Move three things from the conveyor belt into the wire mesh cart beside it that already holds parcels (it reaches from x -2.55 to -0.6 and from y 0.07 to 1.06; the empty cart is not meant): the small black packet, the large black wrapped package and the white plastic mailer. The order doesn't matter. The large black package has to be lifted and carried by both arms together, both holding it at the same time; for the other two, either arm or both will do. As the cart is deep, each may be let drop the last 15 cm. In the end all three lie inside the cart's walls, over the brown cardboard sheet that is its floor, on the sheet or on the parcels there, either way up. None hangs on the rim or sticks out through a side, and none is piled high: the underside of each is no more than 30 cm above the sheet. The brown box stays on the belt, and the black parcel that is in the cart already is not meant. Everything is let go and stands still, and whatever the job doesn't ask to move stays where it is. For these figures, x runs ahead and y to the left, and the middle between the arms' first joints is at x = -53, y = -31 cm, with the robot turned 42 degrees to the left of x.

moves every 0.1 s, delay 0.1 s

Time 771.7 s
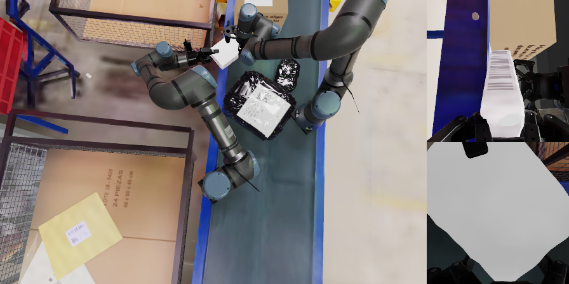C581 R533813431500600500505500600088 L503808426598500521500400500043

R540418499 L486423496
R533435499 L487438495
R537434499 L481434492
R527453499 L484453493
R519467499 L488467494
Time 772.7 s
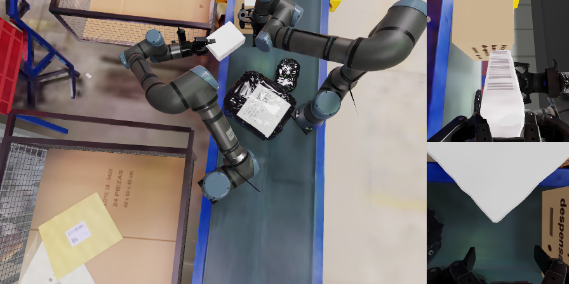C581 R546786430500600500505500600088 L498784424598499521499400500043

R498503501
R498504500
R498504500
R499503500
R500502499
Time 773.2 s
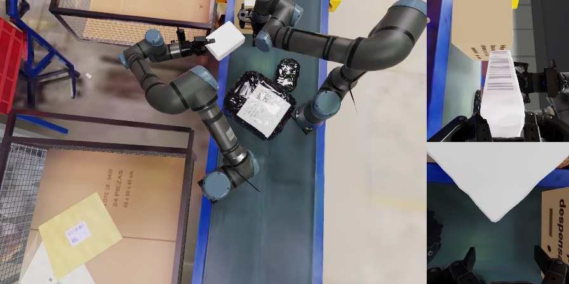C581 R546786431500600500505500600088 L497783424598500521500400500043

hold
hold
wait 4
L495500498
L481499493500499501490
L459498485501498501490
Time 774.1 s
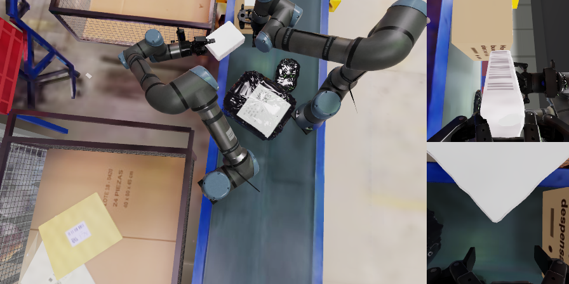C581 R546787430500600500505500600088 L497783424598500521500400500043

L431496472501496502490
L404493458502494503490
L380492440502492504490
L401493449502493503490
L388493433502492504490
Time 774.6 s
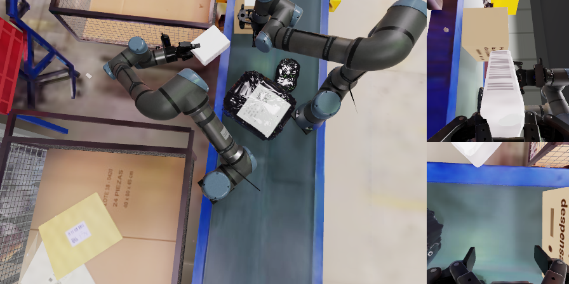C581 R546787430500600500505500600088 L471782413596502527502400498043

L377493414502491504490
L400494427501492504490
L387494405501491505490
L418496427500493504490
L405496402500491505490
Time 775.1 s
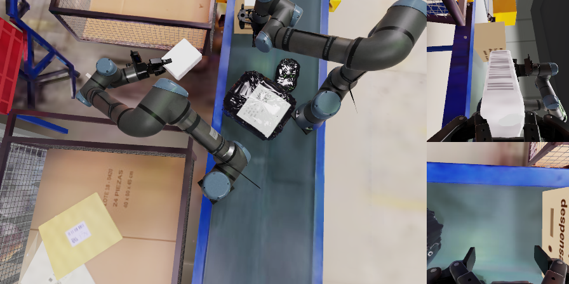C581 R546787430500600500505500600088 L438781391594505535507400497043

L429497423500493504490
L415497394499491505490
L436498417499493504490
L424498386499491505490
L444498410499493504490
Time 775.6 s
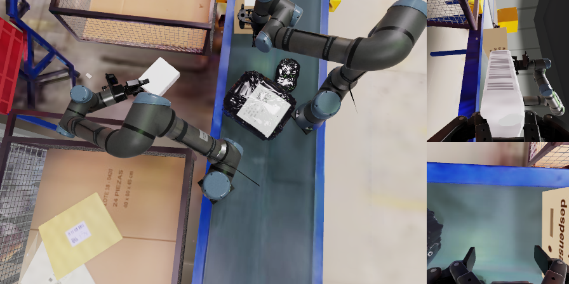C581 R546787430500600500505500600088 L417780367590509542511401498043

L436499379498491505490
L453499405498493504490
L449500375497491505490
L464500403497493504490
L463500375496491505490
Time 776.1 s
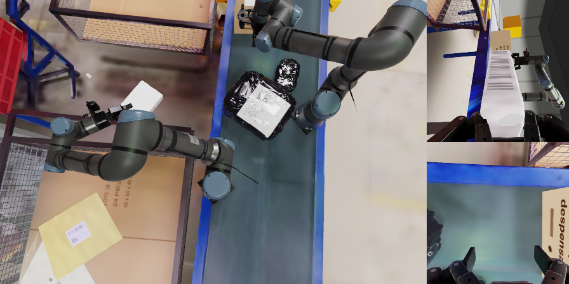C581 R546787430500600500505500600088 L397780332586515550516401501043

L474500403497493504490
L476500377496491504490
L482501358494490505490
L488501383495492504490
L495501370494491504490
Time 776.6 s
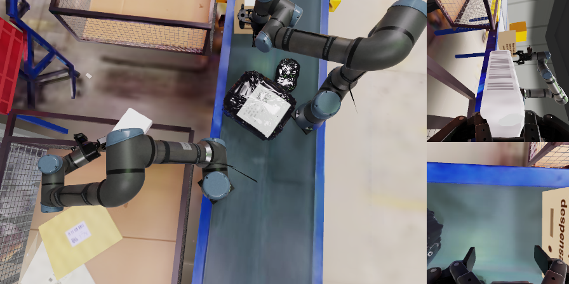C581 R546787430500600500505500600088 L388780296580521556520402507043

L504502368494490503490
L506501395495492502490
L513501393494491502490
L518501398494492502490
L521501403494492502490
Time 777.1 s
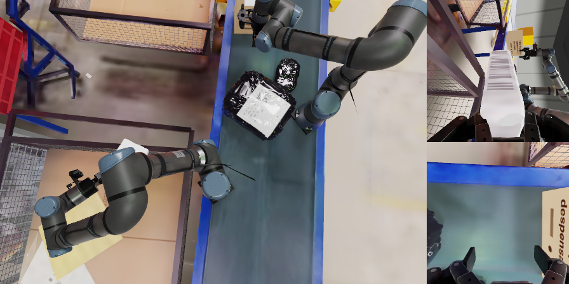C581 R546787430500600500505500600088 L389781261574527562522404515043

L522501415495493501490
L518501435496495501490
L513500458497497500490
L508500476
L505499487
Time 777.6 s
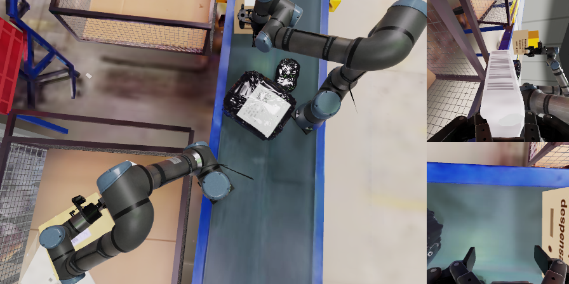C581 R546787430500600500505500600088 L394781241570530565522405520043

L503499494
L502499497
hold
hold
hold
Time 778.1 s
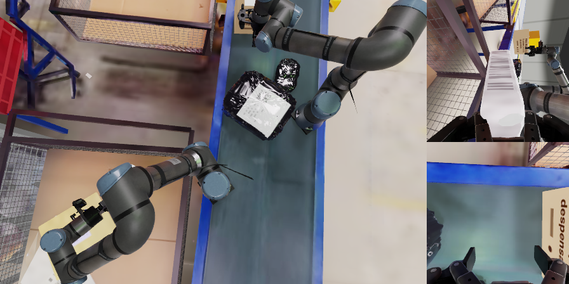C581 R546787430500600500505500600088 L395781239570531565522405521043

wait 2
L496508498
L489530488500499501490
L480563475500498501490
L471603461499497502490
L476592465499497502490
L475622458499497502490
L483594469
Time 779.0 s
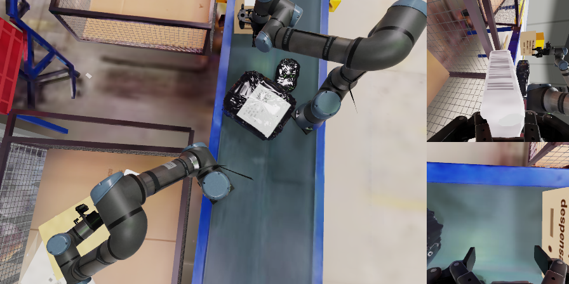C581 R546787430500600500505500600088 L388803230568532566523405523043

L484625463499497502490
L490598472
L493630468498497501490
L497602476
L502630474498498501490
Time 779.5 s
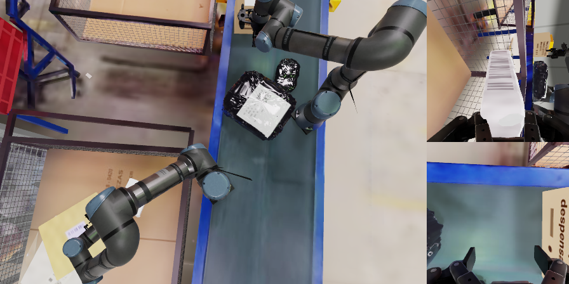C581 R546787430500600500505500600088 L384837221565534567524406524043

L504601481
L510622482499498501490
L516631485499497502490
L515606489
L518602492
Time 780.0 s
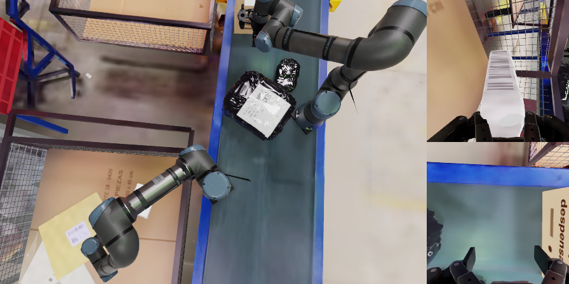C581 R546787430500600500505500600088 L386872215563536568525407527043

L516579496499498501490
L512556498
L508535499
L505520500
L503510500
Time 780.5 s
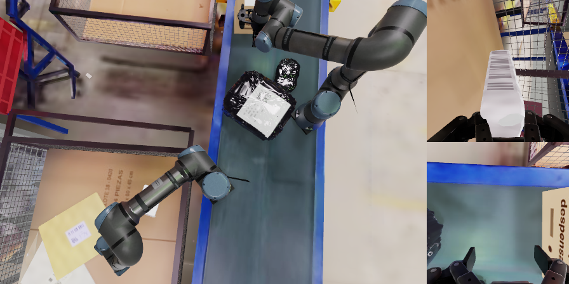C581 R546787430500600500505500600088 L390890214562538569525407528043

L502506500
L501504500
L501502500
hold
hold
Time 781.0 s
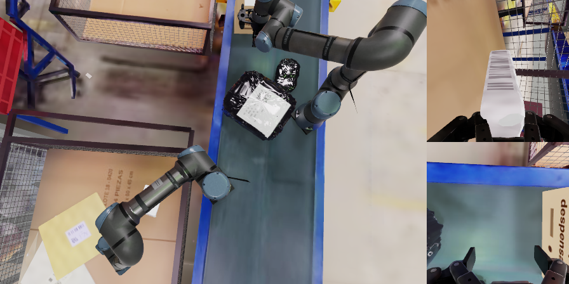C581 R546787430500600500505500600088 L390892214562538569525407528043

hold
hold
L500500500500500500540
L500500500500500500540
L500500500500500500540
L500500500500500500540
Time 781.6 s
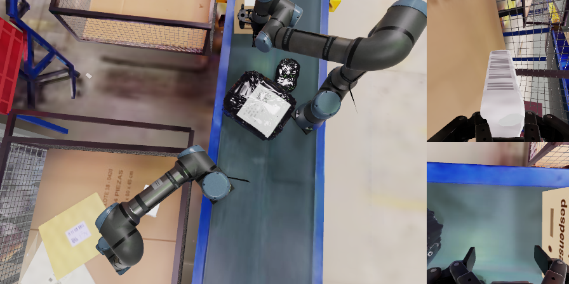C581 R546787430500600500505500600088 L390892214562537569525407528048

L500500500500500500540
L500500500500500500523
L500500500500500500507
hold
hold
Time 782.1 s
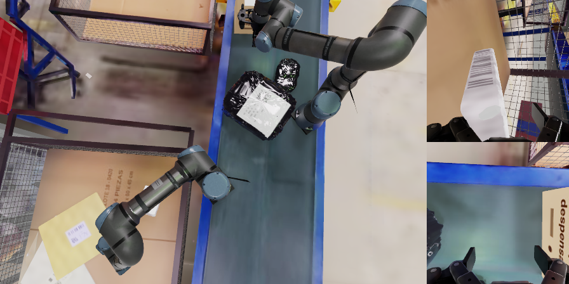C581 R546787430500600500505500600088 L390892214562537569525407528087

hold
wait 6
L487486485
L474472470
L466453464
L463438462
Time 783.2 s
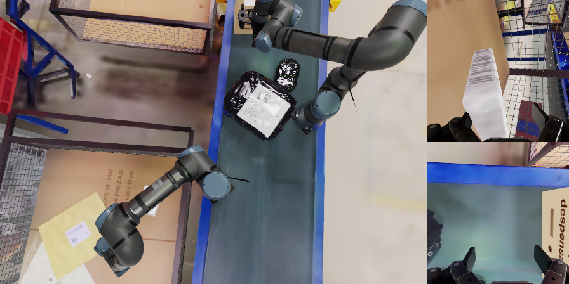C581 R546787430500600500505500600088 L386888210562537569525407528087

L470423474
L479436482
L486429492
L490424499
L492415504
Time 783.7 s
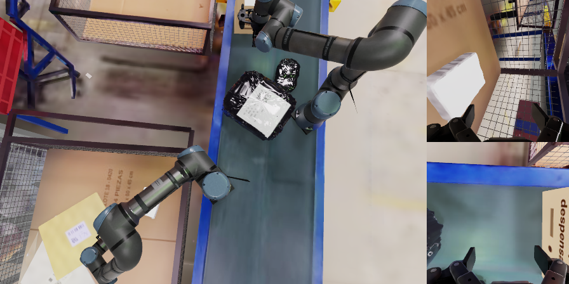C581 R546787430500600500505500600088 L380870203562537569525407528087

L493408506
L495427506
L495425506
L495422506
L494414507
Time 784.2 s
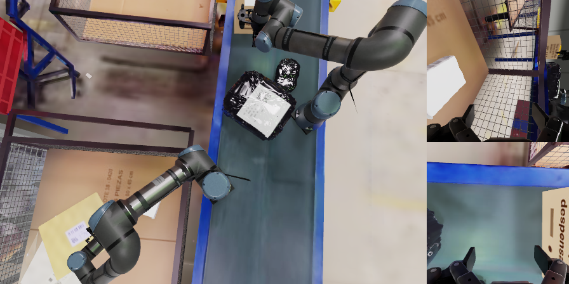C581 R546787430500600500505500600088 L378844205562537569525407528087

L494407508
L495427507
L495425507
L498427517501501499500
L500422528
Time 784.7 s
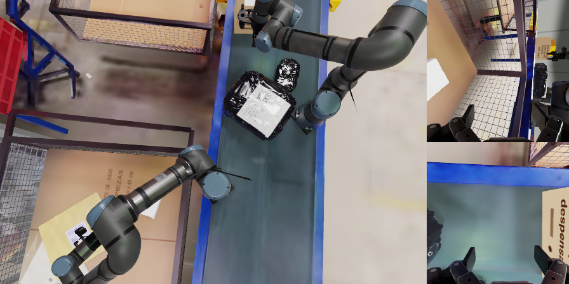C581 R546787430500600500505500600088 L376820207562537569525407528087

L504424544502502498500
L509428558503503497500
L508447549503502498500
L510450555503503497500
L511451559503503497500
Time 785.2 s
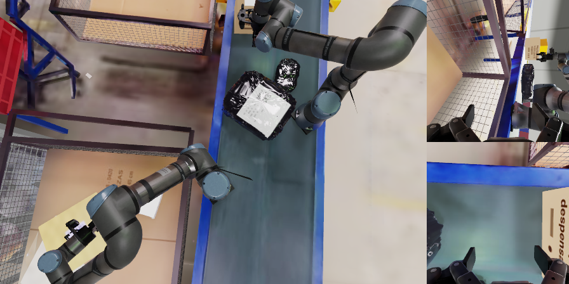C581 R546787430500600500505500600088 L378800220564534569523406525087

L513447567503503496500
L514443573504504496500
L511455557503503497500
L511454559503503497500
L512453561503503497500
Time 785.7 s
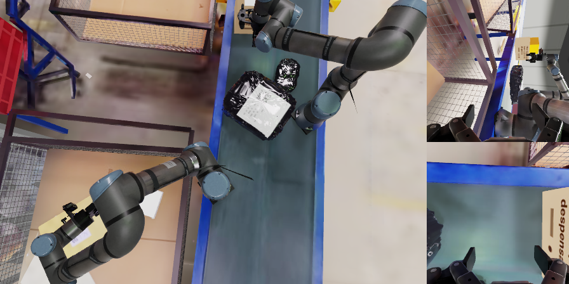C581 R546787430500600500505500600088 L381785239568529568520404521087

L513448567504503496500
L514444573504503496500
L511456557503503497500
L512454559503503497500
L512453561503503497500
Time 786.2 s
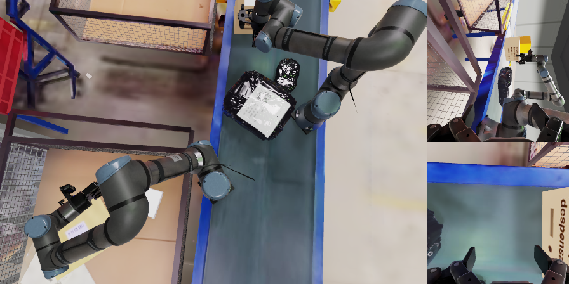C581 R546787430500600500505500600088 L385770258571524566517403517087

L510462548503502497500
L507472535502501498500
L505484521
L503491511
L502496506
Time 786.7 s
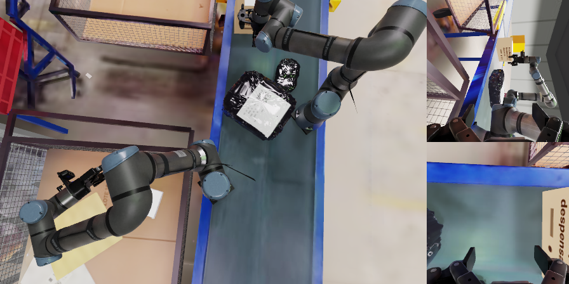C581 R546787430500600500505500600088 L388762269573520566515402514087

L501497503
L500498501
hold
hold
hold
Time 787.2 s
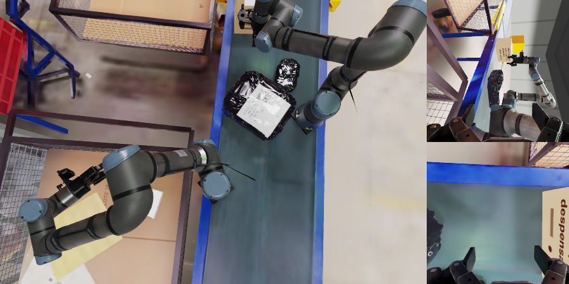C581 R546787430500600500505500600088 L388761270572520566515402514087

hold
L499502505
L497506522501502500500
L494513549502504499500
L493521582504506499500
L496530616505508498500
L498525599505507498500
L507531623505508497500
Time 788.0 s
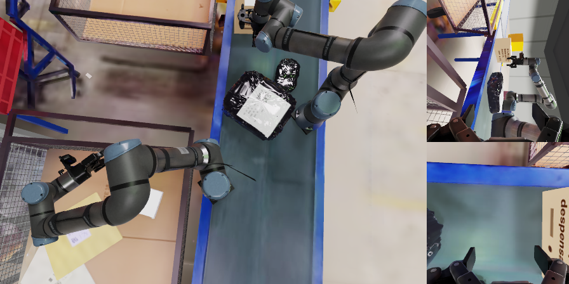C581 R546787430500600500505500600088 L386765287575518563515402511087

L521537647506510496500
L521532622504508497500
L538539647505510496500
L532530610503507497500
L553538636504509496500
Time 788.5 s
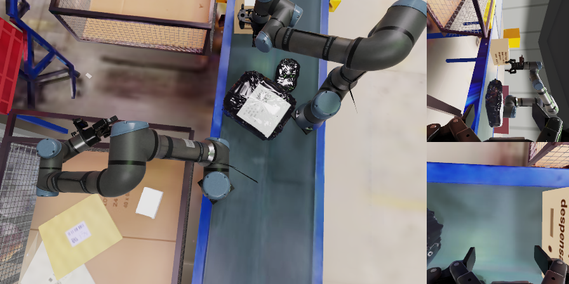C581 R546787430500600500505500600088 L393775330582512556512401504087

L544530603503507497500
L569539630503509496500
L556531599502507496500
L584540624502509495500
L568532594501507496500
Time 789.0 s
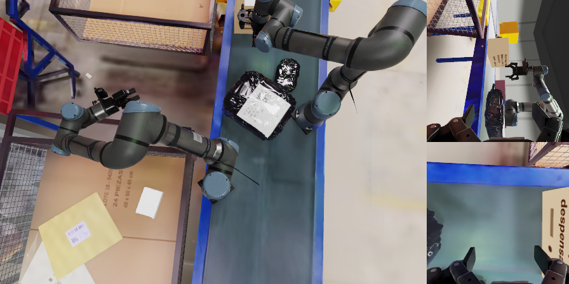C581 R546787430500600500505500600088 L410784364587508549509400500087

L597541614501508496500
L578532585501506497500
L606541600500508496500
L583532574500506497500
L609540584500508496500
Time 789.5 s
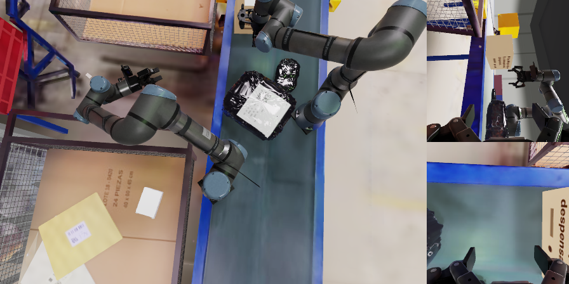C581 R546787430500600500505500600088 L436795394590504542505400499087

L585531561500506497500
L607537567499507497500
L620540566499507497500
L598533551499506498500
L601534547499506498500
